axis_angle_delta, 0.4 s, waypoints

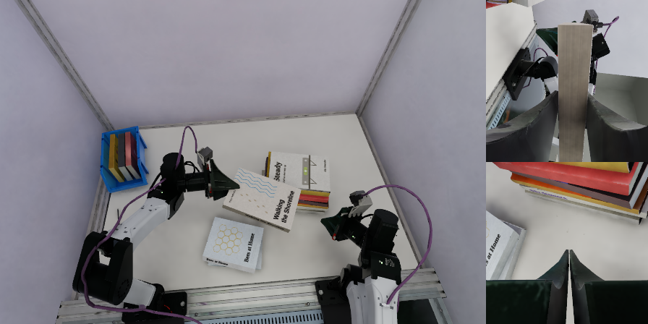R 194 -253 140, 80 42 -42, 22 -87 -45, 0. L 281 27 249, 11 -99 -13, 1 -13 99, 24. Camera -101 14 976, 54 -2 -84, -7 -100 -2

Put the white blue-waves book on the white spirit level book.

right position: -0.2 0.6 0.0; rotation: 0.43 -0.03 0.90 2.3
left position: 5.9 -6.8 1.8; rotation: -0.25 -0.25 0.94 8.9; gripper: 0.0
